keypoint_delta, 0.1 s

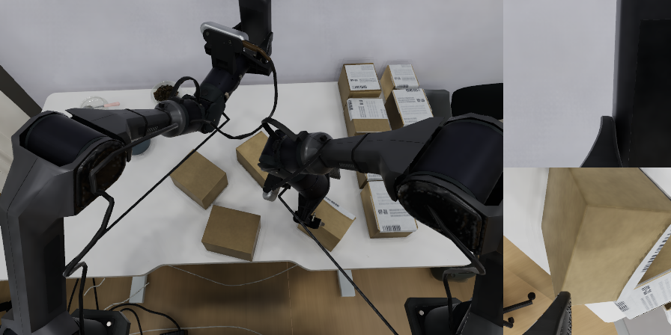R 141 612 257, 48 88 2, 38 -23 90, 99. L -6 428 547, 46 -7 88, 88 0 -47, 62. Camera 770, -2 88 48, 100 3 0

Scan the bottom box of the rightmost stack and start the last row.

R506492514458506489510509470 L500500500485500508515500492
